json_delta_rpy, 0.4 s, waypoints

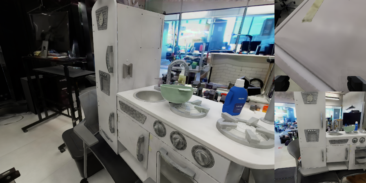R 726 256 687, 28 16 -95, 32 -95 -7, 78. Camera 245 -278 484, 77 55 -32, 59 -81 3

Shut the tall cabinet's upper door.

{"arm": {"position": {"x": -24.3, "y": -9.4, "z": 29.6}, "rotation": {"roll": -5.6, "pitch": -4.5, "yaw": 14.0}}}
